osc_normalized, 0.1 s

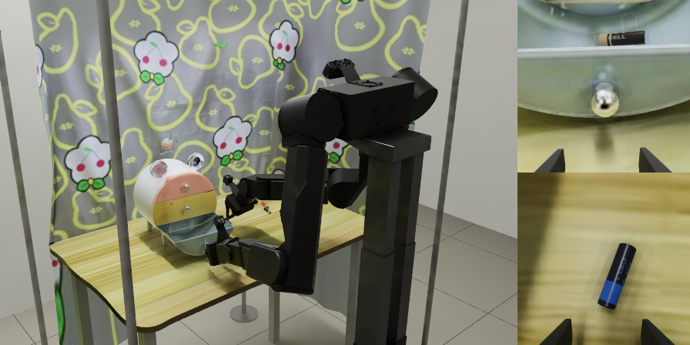R 519 44 51, 56 4 -83, 6 -100 -1, 39. L 342 259 51, 90 -14 -41, -15 -99 -1, 41. Camera -940 1160 878, 72 -61 -34, -65 -76 0

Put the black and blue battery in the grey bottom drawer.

[0.012, 0.006, -0.012, -0.001, 0.000, -0.004, 0.17, 0.000, 0.000, 0.000, 0.000, 0.000, 0.000, 0.15]
